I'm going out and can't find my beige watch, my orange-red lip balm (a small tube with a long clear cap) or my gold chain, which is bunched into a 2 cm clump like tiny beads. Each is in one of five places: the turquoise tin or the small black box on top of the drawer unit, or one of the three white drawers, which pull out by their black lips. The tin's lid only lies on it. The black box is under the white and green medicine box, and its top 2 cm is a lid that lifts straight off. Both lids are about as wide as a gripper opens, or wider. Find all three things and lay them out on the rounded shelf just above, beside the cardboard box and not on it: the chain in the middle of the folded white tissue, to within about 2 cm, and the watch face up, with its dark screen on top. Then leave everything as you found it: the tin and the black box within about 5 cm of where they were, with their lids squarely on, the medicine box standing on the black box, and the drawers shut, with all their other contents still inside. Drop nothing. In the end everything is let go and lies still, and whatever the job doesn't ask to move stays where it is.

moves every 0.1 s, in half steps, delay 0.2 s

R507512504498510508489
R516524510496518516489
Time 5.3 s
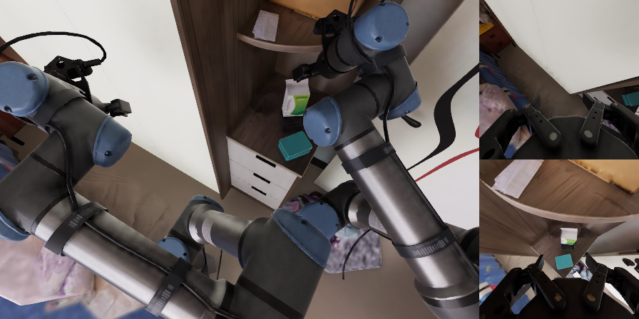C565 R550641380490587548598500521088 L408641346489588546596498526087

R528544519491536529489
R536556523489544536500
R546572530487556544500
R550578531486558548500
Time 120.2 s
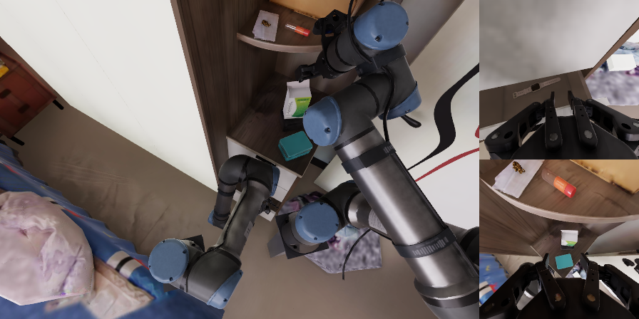C565 R550641380490587548598499521068 L534863345537583542575500434030

L445500413479500518500
L445500413481500518500
L447498413481500518500
L447498411481500518500
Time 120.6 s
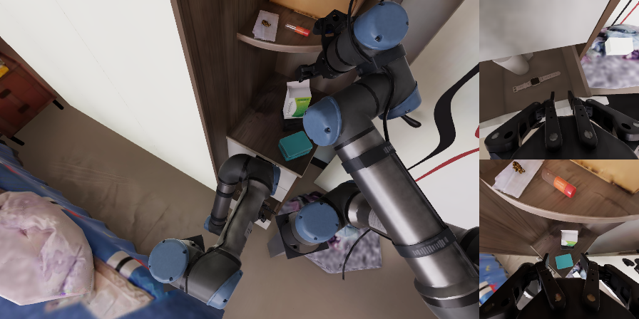C565 R550641380490587548598499521068 L525864331529590532575500434030

L453500423482500514500
L460500435485500513500
L479500466492500506500
L490500481
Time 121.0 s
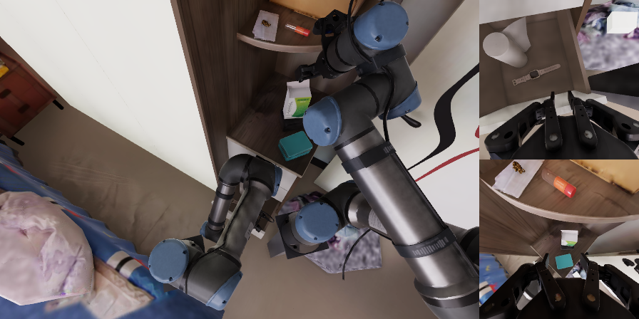C565 R550641380490587548598499521068 L516863316519596522575500434030

hold
hold
hold
L503476505
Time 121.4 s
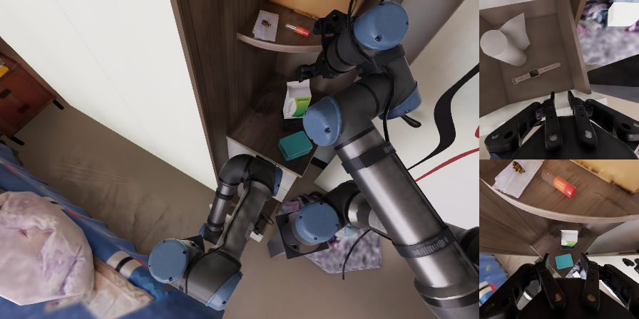C565 R550641380490587548598499521068 L514864312517597519575500434030

L504454509
L506450516498490500528
L505466522497478497528
L504488528493460496527
L501500531491450496515
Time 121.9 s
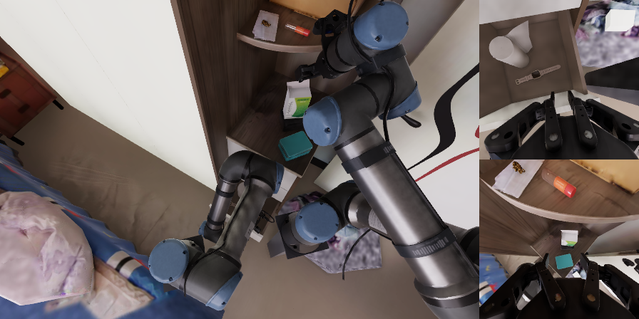C565 R550641380490587548598499521068 L515857314517597519578499437037

L499514537490440500500
L499520539490438500500
L498528543491430504500
L497534547491424504500
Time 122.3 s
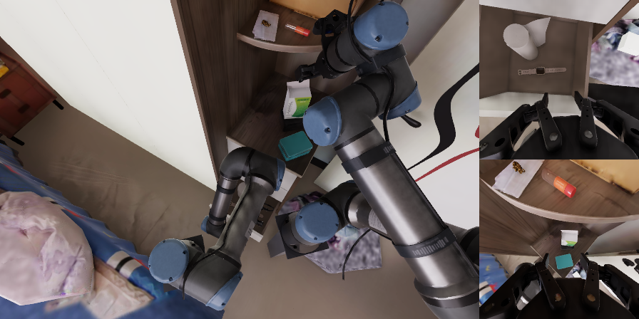C565 R550641380490587548598499521068 L515857318513597518591495460058

L494544550494418507500
L492550550496416509500
L490556549498414510500
L489558547500414510500
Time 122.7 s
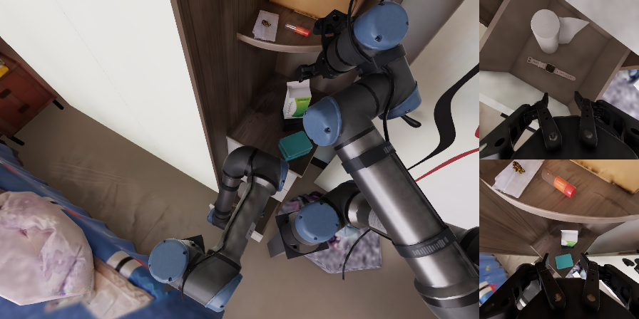C565 R550641380490587548598499521068 L514863326502599516600497506058

L486562548504414509500
L483568543506416510500
L482568539508420508500
L483566537509426506500
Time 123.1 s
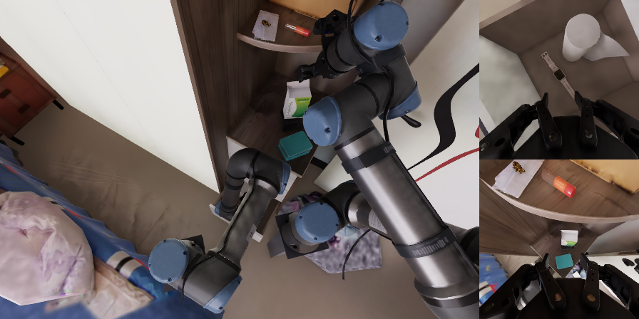C565 R550641380490587548598499521068 L512875336486598513578503562058

L485552529509442504500
L486542523507454504500
L491522510503476503500
L495510503500490502500
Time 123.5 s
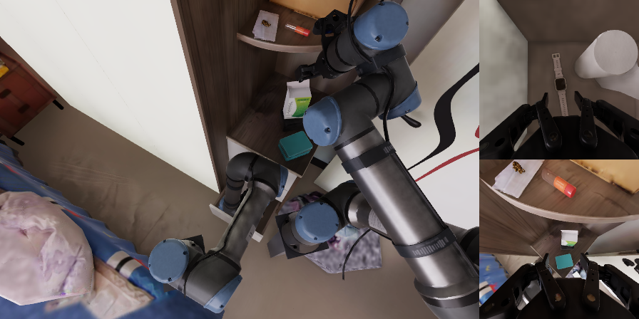C565 R550641380490587548598499521068 L509886342478597511545501589058

hold
hold
hold
hold
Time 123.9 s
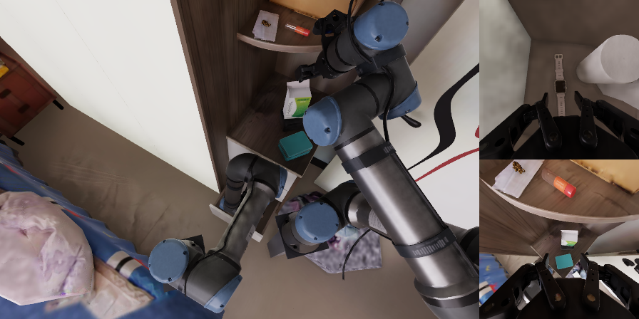C565 R550641380490587548598499521068 L509888343476597510538500592058

L497520503500498500500
L497542505
L490564506
L487570503
L485562505
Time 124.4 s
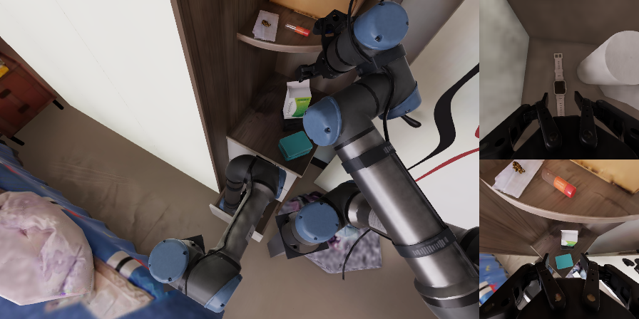C565 R550641380490587548598499521068 L508892344476597509538500593058

L487554503
L489536502
L492528500
L494514501500498500460
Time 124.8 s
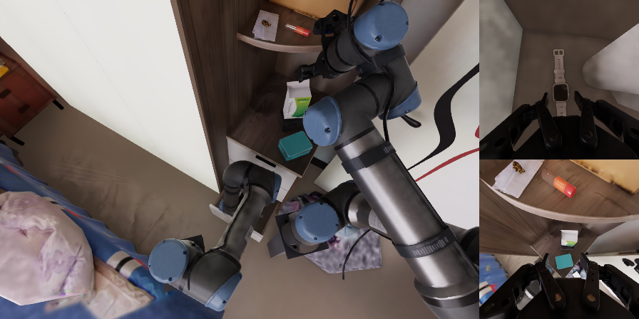C565 R550641380490587548598499521068 L506903345476597509538500593058

L496508499500498500460
L498502500500500500460
L500502498500500500460
L500502498500500500463
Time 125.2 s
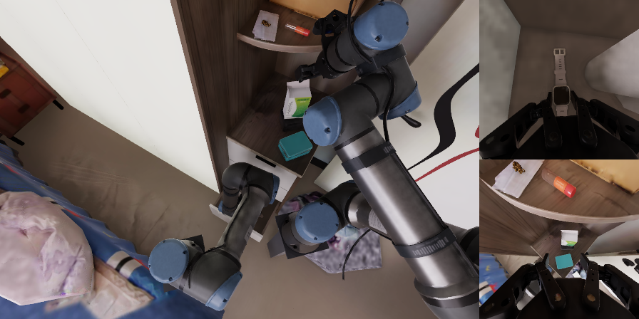C565 R550641380490587548598499521068 L505905345476597509537500593042

L500502500500500500463
L500502498500500500463
L499502498
hold
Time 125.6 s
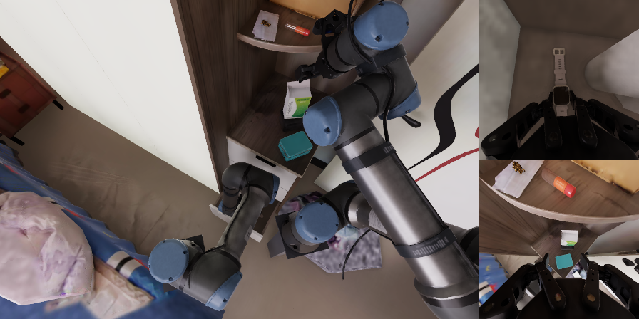C565 R550641380490587548598499521068 L505905345476597509537500593036

hold
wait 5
L499480498
L499460498
L501464502
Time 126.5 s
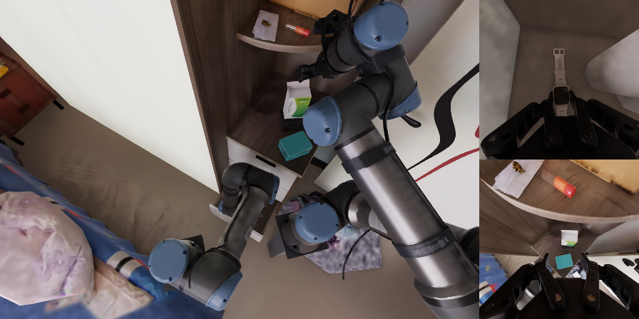C565 R550641380490587548598499521068 L505905345476597509537500593036

L504482509
L504498507
L501498502
L501498502
